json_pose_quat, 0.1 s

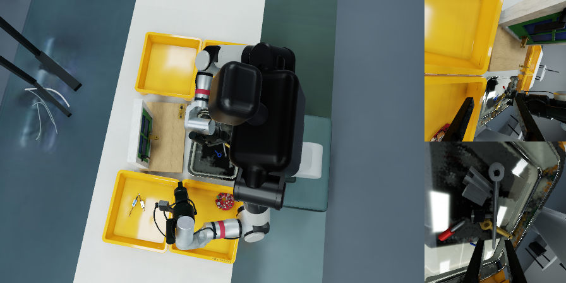R 127 -13 51, -41 4 -91, -89 -26 39, 27. L 269 247 144, 23 -67 -71, 24 -67 70, 63. Camera 127 276 1457, 3 -20 -98, -99 -14 0
{"right": {"position": [0.127, -0.013, 0.051], "rotation": [0.112, 0.774, -0.597, -0.177], "gripper": 0.027}, "left": {"position": [0.269, 0.247, 0.144], "rotation": [0.376, 0.911, 0.156, 0.063], "gripper": 0.063}}

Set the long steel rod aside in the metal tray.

{"right": {"position": [0.123, -0.012, 0.042], "rotation": [0.113, 0.775, -0.596, -0.177], "gripper": 0.026}}
